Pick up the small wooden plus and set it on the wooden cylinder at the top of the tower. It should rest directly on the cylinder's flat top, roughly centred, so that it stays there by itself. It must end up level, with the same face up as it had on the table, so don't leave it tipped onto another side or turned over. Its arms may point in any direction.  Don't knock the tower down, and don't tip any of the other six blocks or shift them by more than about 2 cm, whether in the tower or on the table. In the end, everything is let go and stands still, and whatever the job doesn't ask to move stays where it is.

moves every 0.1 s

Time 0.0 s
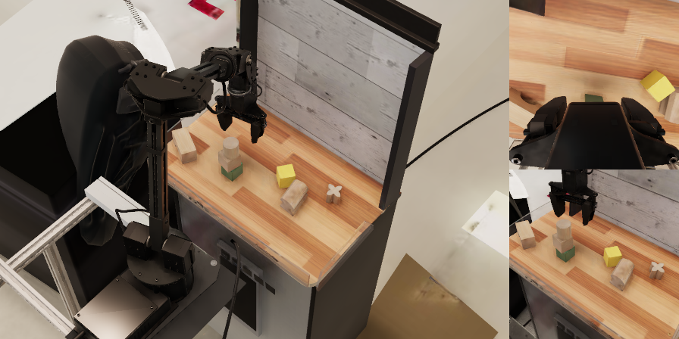C552 R494766473503600494415505552056

R503484498500497500500
R504466497501495501500
R511465493502494501500
R519468491504496500500
R527483484502497500494
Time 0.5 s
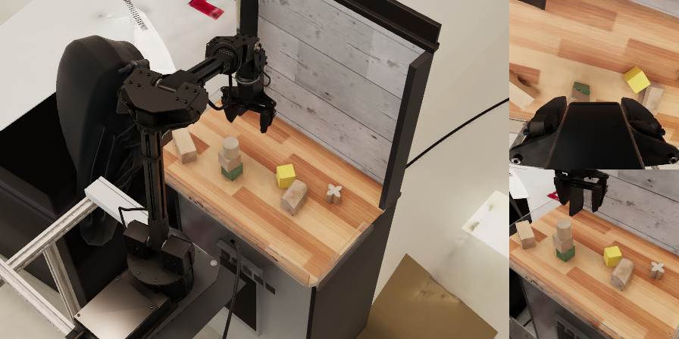C552 R498756470502600494410505543055

R531493482502496501494
R527497484
R526503484501499501500
R527509484502496501500
R530511483503497501500
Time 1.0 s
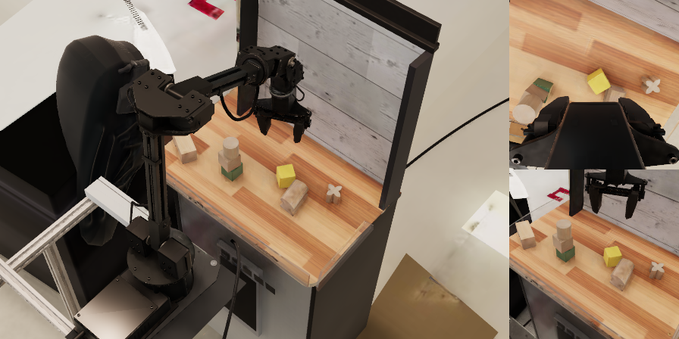C552 R513756463504600498406504534051

R520510486
R519513486500499502500
R522516486501495502500
R526520482500496503500
R518514487
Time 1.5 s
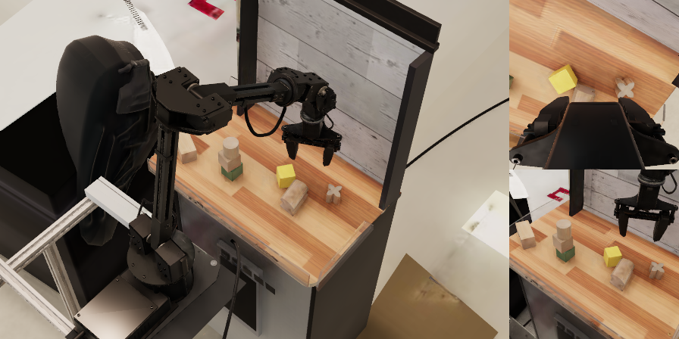C552 R524764456501600498404502528051

R516514488501500502500
R517514490502497501500
R518514489501498501500
R515512491501499501500
R512508493
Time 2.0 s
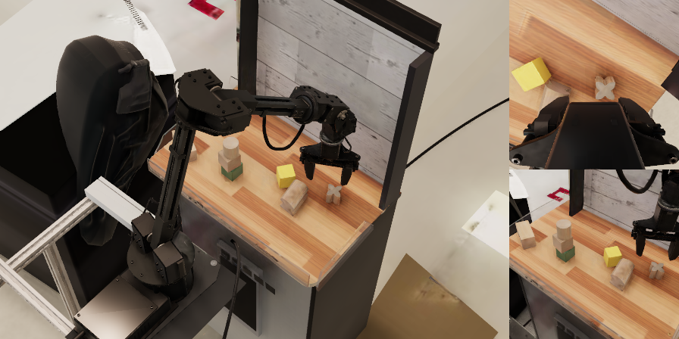C552 R531770451500600499403501522051

R509506495501500501500
R506506498
R502507500
R500507500
R499507501
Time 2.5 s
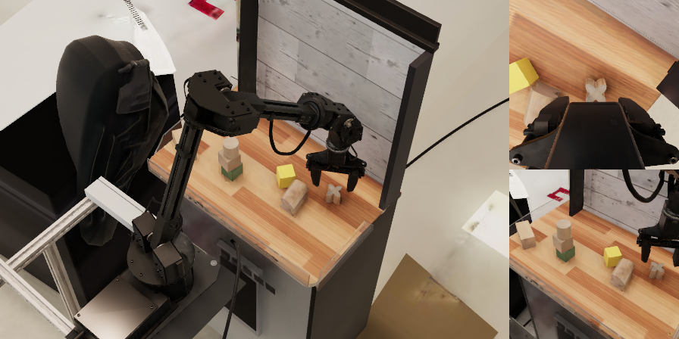C552 R534773450501600499402501522051

R499507500
R499506500
R499503500
hold
hold
hold
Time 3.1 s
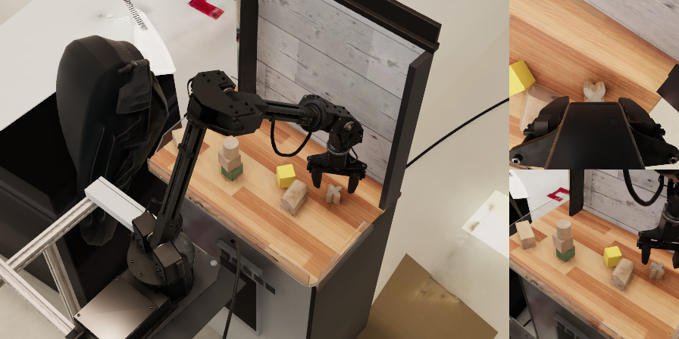C552 R534775451501600500402501522051

R498509502
R498518503
R497521502
R497518502
R497512502
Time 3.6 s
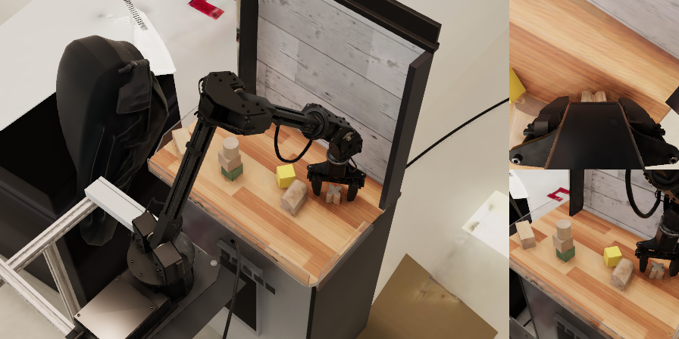C552 R534782451501600500403501522051

R498508502
R498505501500500501460
R498502501500500501460
R498500501501500500462
R498500502501500500476
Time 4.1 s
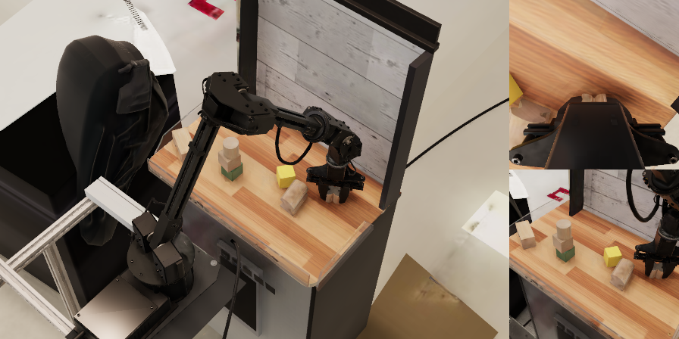C552 R534784451501600500403501523024

R498500502500500500476
R498500502500500501476
R495483503
R492466503
R482455507
R474451511
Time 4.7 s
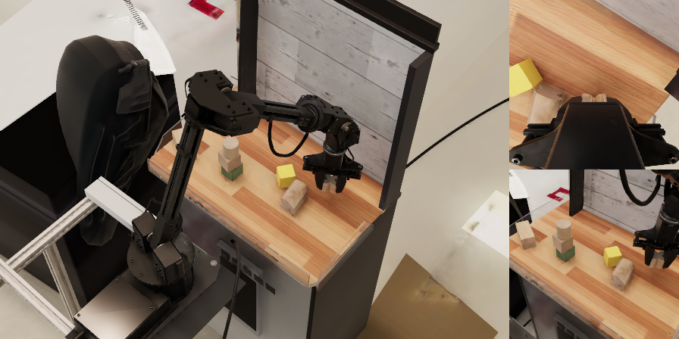C552 R530773451499600500403499524024

R461456516
R455461519
R457471517
R461478515
R463482512
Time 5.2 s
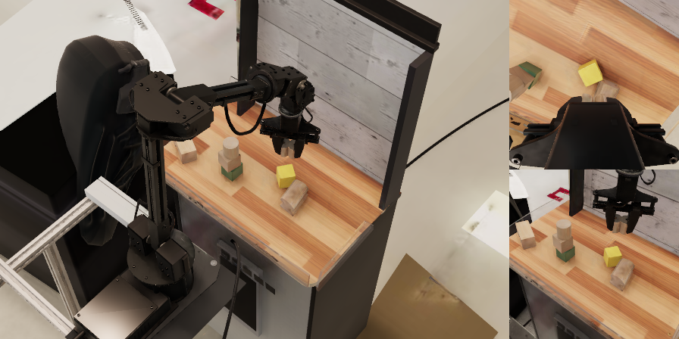C552 R512758458500600501403500524024

R462485512
R461488513
R462489512
R475492507
R478496506
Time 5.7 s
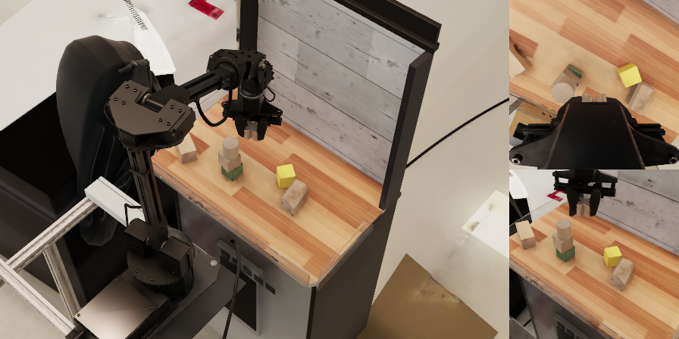C552 R498754463500600501403500524024

R478498506
R477499506
R481498505
R485498504
R491501502
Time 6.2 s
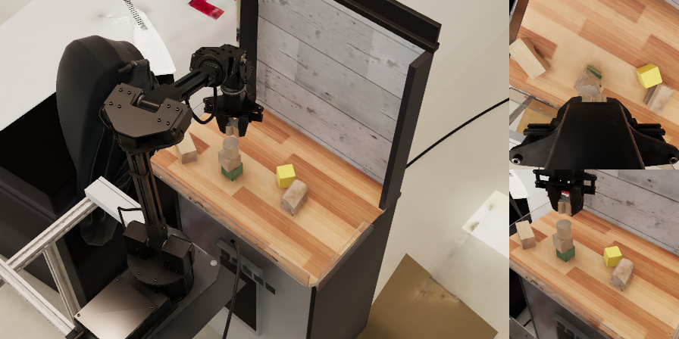C552 R490755465499600500403499523024

R495504501
R497506500
R497507500
R497507500
R497506500
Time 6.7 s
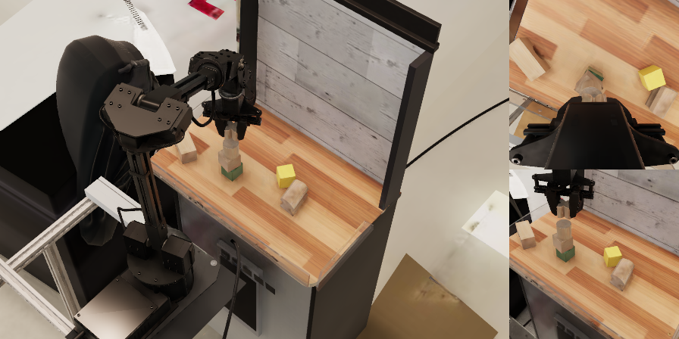C552 R490757465500600502403500523024

R497504500
R497501500
R497500500
R497500501
R497500501
R497500501
R497500500
R497500500
R498500500
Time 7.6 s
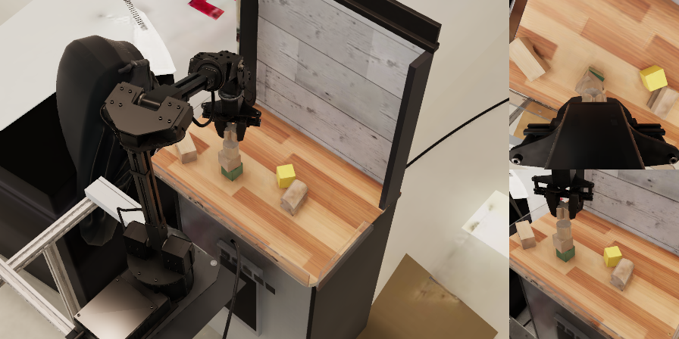C552 R490757465500600501403500523024

hold
R498500500
hold
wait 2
R497504499
R496508498
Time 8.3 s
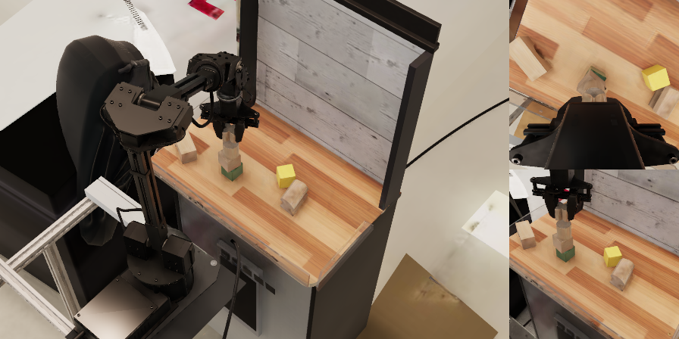C552 R489758465500600501403500523024

R498509499
R499509500
R500507500
R500505500
hold
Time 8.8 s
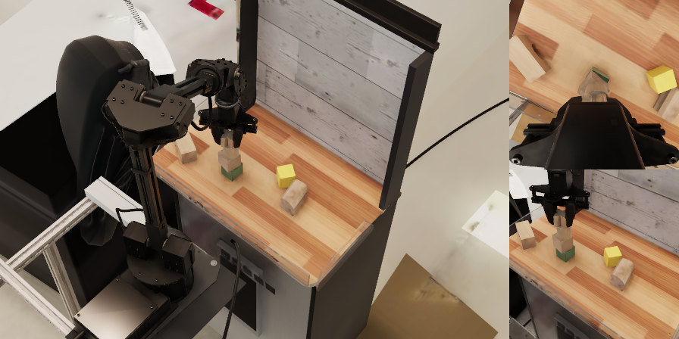C552 R488761465500600501403500523024

hold
R501501500500500500522
R500501499500500500522
R501500500500500499518
hold
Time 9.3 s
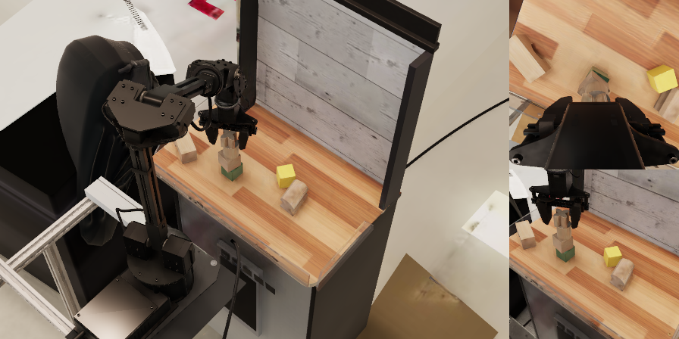C552 R488762465500600501403500523044

hold
hold
hold
R500489501500500500511
R500478500500500500511
R500463500500500500507
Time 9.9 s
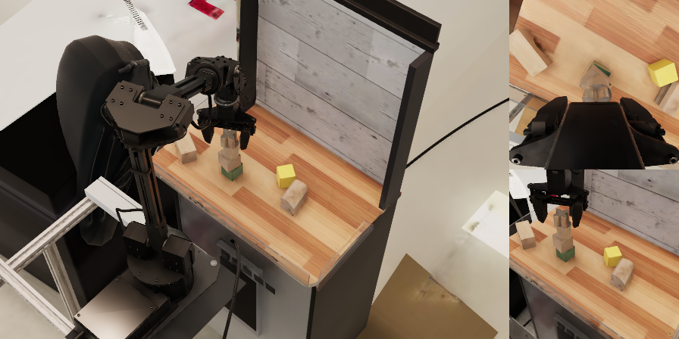C552 R487758464498600498403499523055

R501450503
R502466503503500499500
R502486502
R501497500
R501498499
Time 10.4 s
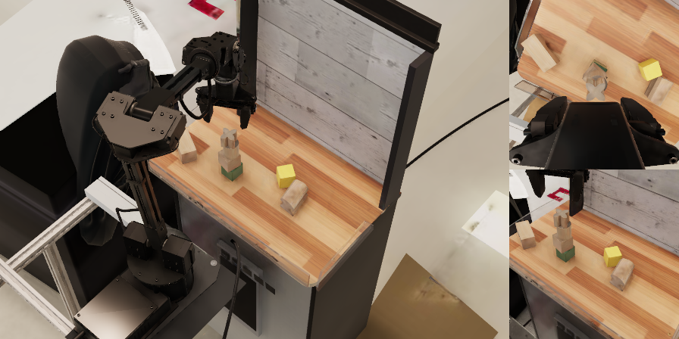C552 R488748465499600500403499523055

R500498499
R501497499
R501498499
R500498500
R501498499
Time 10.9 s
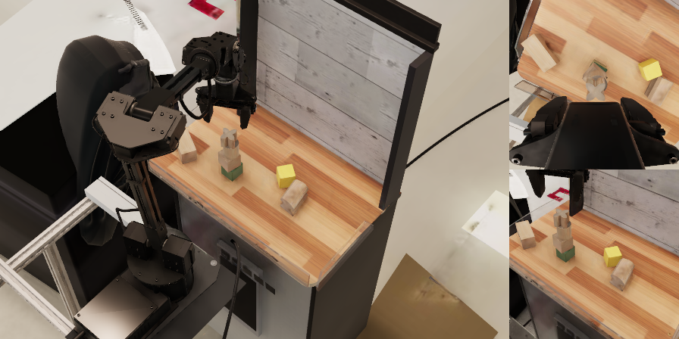C552 R488748465499600500403499523055

R501498499
R501498499
R501497499
R501498499
R500498499
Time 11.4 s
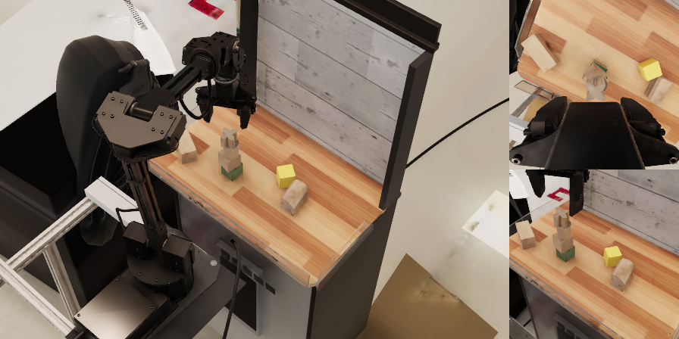C552 R488748465499600500403499523055

R500497499
R501498499
R501498499
R501497499
R500497500
R500498500
R501497499
R501498499
R501498500
done
